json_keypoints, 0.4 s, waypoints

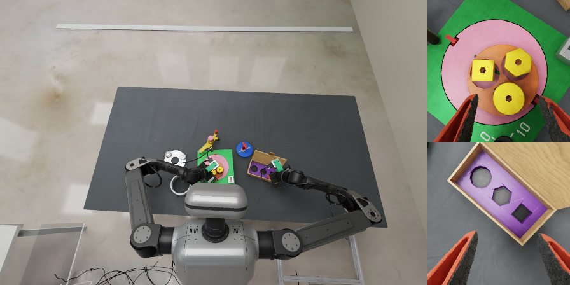R 317 -319 146, 31 13 -94, 40 -92 0, 58. L 336 31 113, 32 -39 -87, -78 -63 -1, 60. Camera 78 5 1225, 37 1 -93, 3 -100 0
{"right": {"points": [279.7, -335.6, 259.2, 301.9, -283.5, 146.4, 332.8, -355.5, 146.5]}, "left": {"points": [297.2, 77.0, 216.8, 304.6, 5.8, 112.6, 366.4, 55.8, 113.2]}}

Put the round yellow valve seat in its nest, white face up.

{"right": {"points": [279.7, -335.7, 259.1, 301.8, -283.5, 146.3, 333.0, -355.6, 146.4]}, "left": {"points": [295.0, 76.8, 173.9, 302.4, 5.5, 69.8, 364.5, 55.5, 70.5]}}
